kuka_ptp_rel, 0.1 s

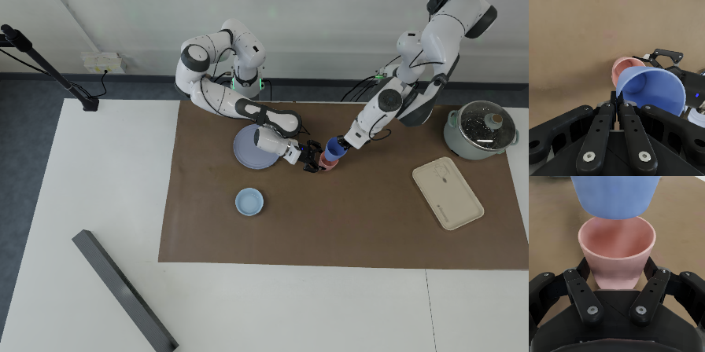R joints 128 -65 -99 -138 36 181 -115, 487 -32 56, 13 90 -42, 99 -15 0, 73. L joints -17 9 -26 -99 0 112 -43, 489 20 223, 0 -10 -100, 7 -99 10, 4. Camera 953 -294 1300, -30 -1 -95, -2 100 0

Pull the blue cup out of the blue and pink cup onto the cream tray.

R: GRIP(87.6)
L: PTP_REL {A1 0.63, A2 -0.73, A3 0.48, A4 -0.95, A5 -0.46, A6 0.27, A7 1.19}
L: GRIP(0.0)
